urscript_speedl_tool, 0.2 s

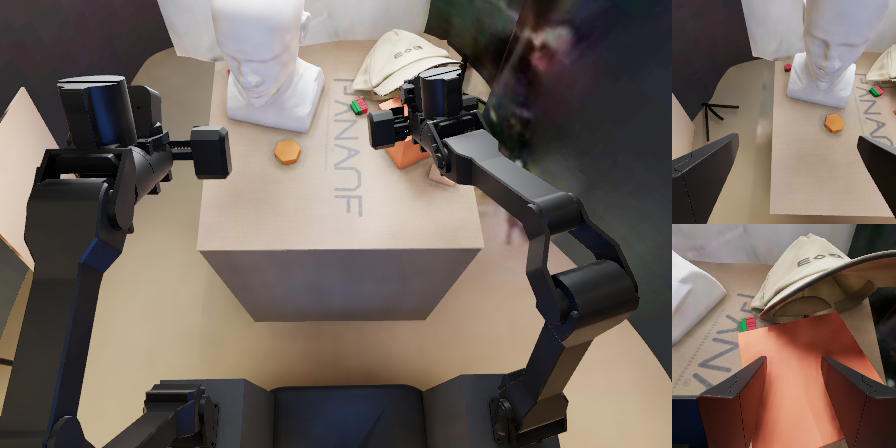R 132 673 530, -16 60 78, 98 0 20, 40. L -228 511 360, -1 64 77, 100 0 1, 86. Camera 785, -1 91 41, 100 1 0

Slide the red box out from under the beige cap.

speedl(in_tool([-0.027, -0.044, -0.030, -0.17, -0.02, 0.10]), a=5) # right
rq_move(136) # right
speedl(in_tool([0.000, 0.000, 0.000, 0.00, 0.00, 0.00]), a=5) # left
rq_move(0) # left
